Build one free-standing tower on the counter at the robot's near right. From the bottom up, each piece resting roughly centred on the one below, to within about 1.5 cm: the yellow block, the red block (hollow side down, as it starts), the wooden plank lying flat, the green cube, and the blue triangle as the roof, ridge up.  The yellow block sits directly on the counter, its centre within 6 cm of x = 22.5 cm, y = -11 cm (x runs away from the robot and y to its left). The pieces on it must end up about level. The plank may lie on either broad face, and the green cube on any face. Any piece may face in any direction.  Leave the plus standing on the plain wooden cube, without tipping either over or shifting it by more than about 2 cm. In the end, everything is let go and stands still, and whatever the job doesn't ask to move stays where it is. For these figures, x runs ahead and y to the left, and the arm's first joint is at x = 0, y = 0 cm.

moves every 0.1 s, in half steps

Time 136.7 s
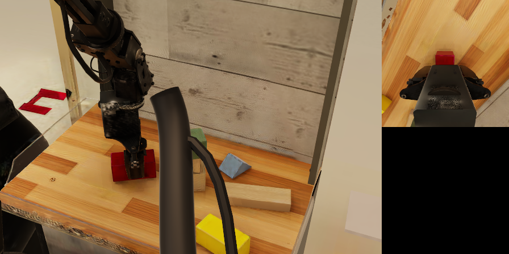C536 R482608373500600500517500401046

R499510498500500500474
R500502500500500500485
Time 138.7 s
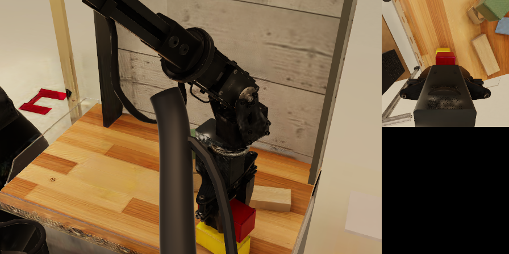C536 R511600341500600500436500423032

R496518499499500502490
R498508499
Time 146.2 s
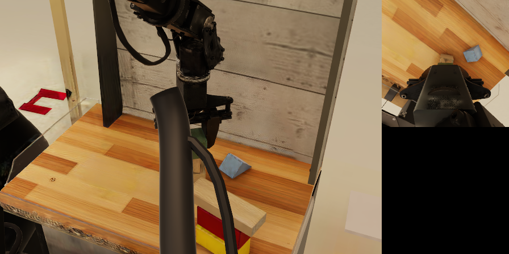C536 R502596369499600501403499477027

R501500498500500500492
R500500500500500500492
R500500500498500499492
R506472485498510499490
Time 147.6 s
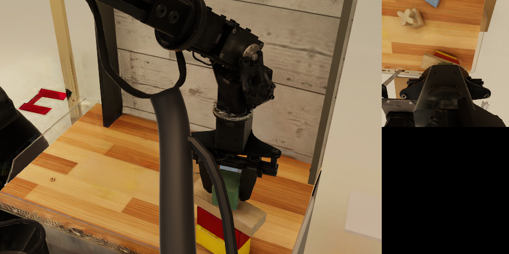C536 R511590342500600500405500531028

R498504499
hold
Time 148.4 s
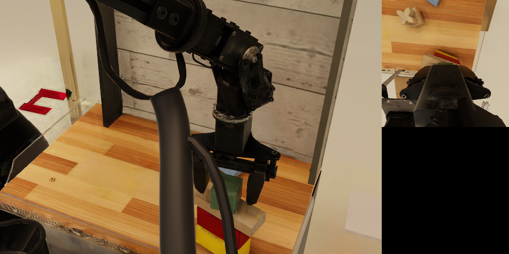C536 R511590342500600500405500531045

R510436509505500495500
R505426522505506495500
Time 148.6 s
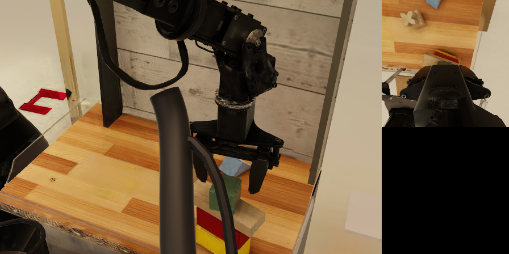C536 R512585343500600501405500532045

R500426533503510497500
R505474566502522501500
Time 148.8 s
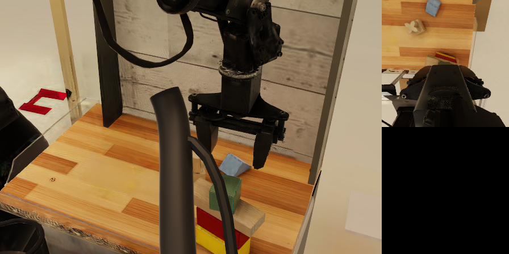C536 R513578347502600502408501539045

R512520596504530501500
R509560608500536506500
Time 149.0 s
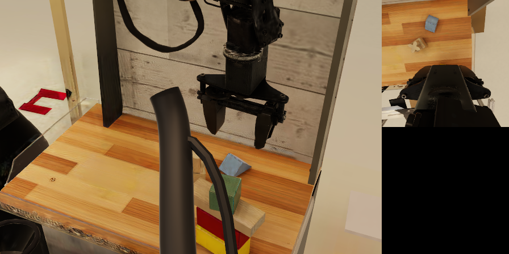C536 R515581356502600503414500552045

R508578612500542506500
R506582603498538506500
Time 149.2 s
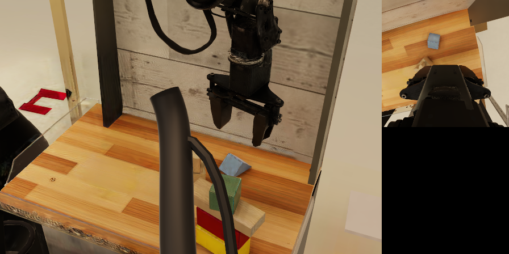C536 R517588366502600503424499565045

R504586596498534506500
R500570570499522504500
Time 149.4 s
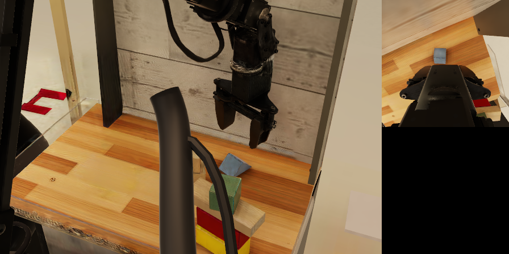C536 R518596375501600503433498574045

R495558550499512504500
R494544515497506503500
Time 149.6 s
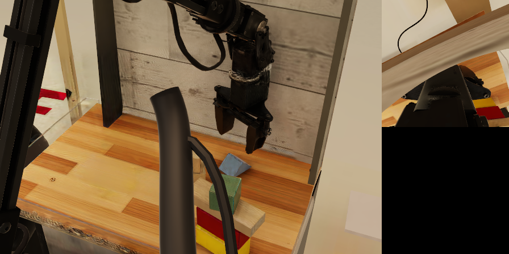C536 R518601378500600502435498576045

R492538492493500502500
R494520490
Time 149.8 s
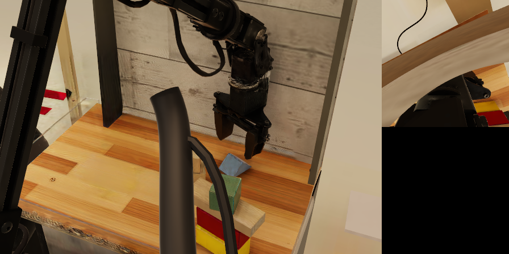C536 R518603378500600502436498576045

R497508495
hold
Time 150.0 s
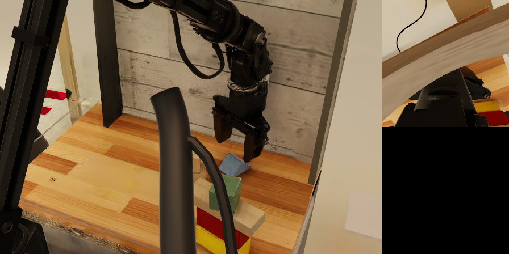C536 R518604378499600501436499576045

hold
R500516500500496500500
R500530500499494498500
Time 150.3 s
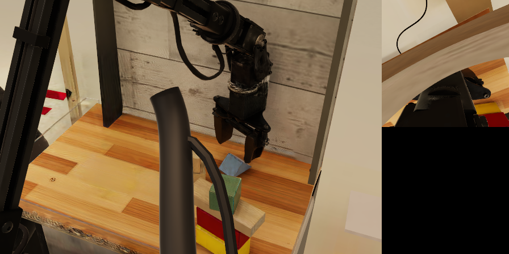C536 R518605378500600502435499576045

R496540499496494499500
R494540500496494499500
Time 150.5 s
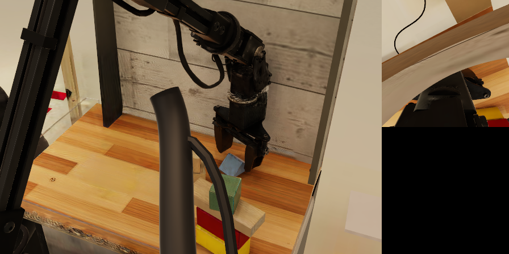C536 R518608378500600501435499576045

R494524498498498501474
R497508497499502502474
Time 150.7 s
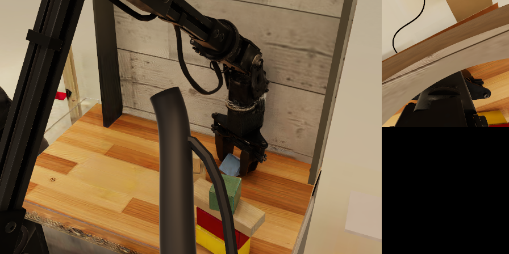C536 R518611378500600500434500576031

R500500500501502502486
R500500500500500500491
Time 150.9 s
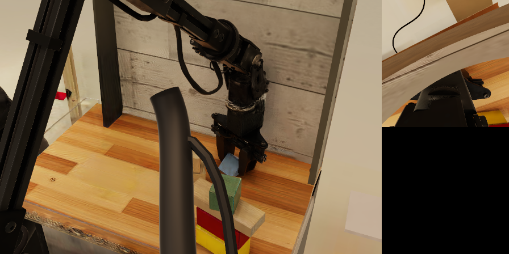C536 R518611378500600500434500576029

R500500500500500500491
R498500499500500500491
hold
R507466506502500499490
R513430512507502498490
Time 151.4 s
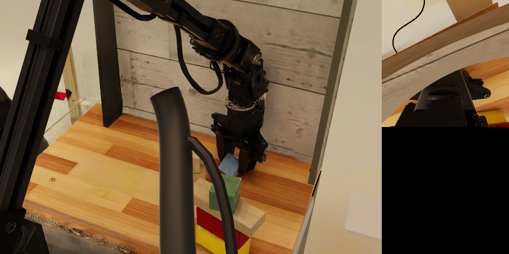C536 R517610378500600500434500576029

R501408480502502501490
R492396450499502502490
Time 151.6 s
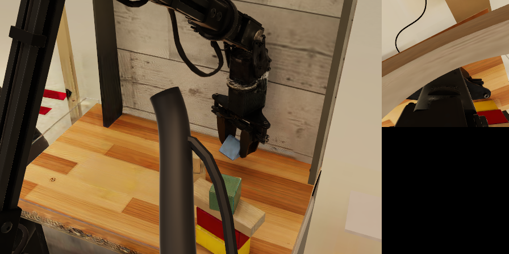C536 R517601376500600501434500575029

R488400420
R488408406
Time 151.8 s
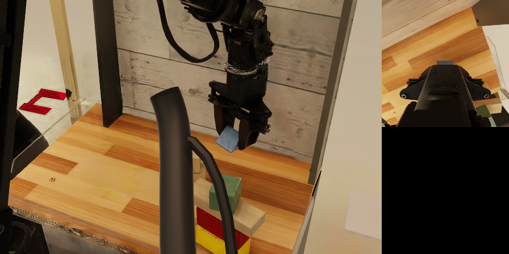C536 R515592368499600500434500575029

R487420393
R484430386
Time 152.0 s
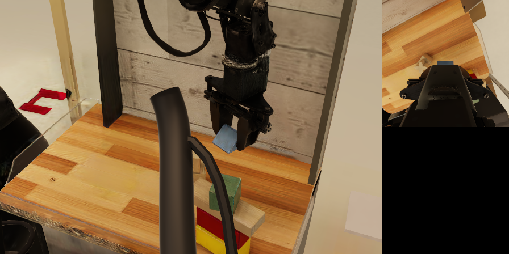C536 R514585358499600500434499575029

R488456397505502497490
R492476413505504495490
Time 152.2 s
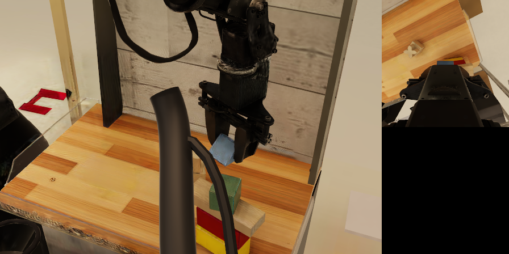C536 R512582348499600500434499575029

R497498441503504497490
R501510463
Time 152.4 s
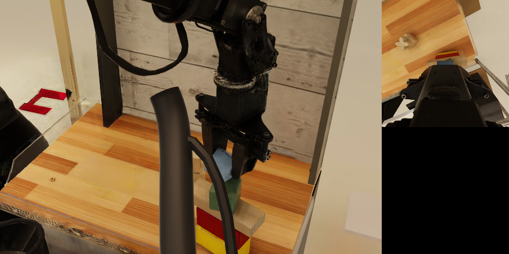C536 R511582344500600501434499575029

R500518484500502500490
R498522493497502503490
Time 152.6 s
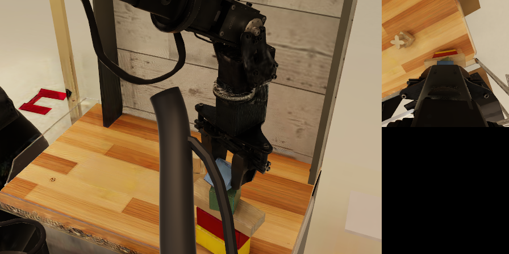C536 R511584342500600501435499576029

R498514499
R498506499
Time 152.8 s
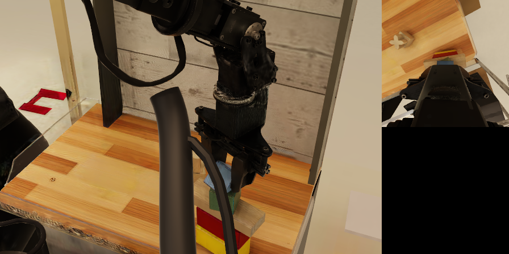C536 R511585342500600501435499576029

hold
hold
hold
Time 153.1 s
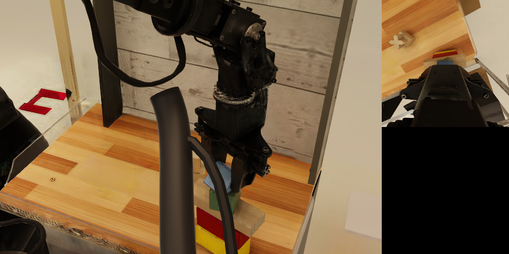C536 R511585342500600501435499576029

R500500500500500500516
R500498500500500500516
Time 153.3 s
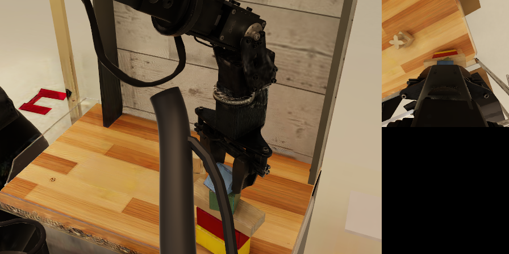C536 R511585342500600501435499576037

R500498500500500500511
hold
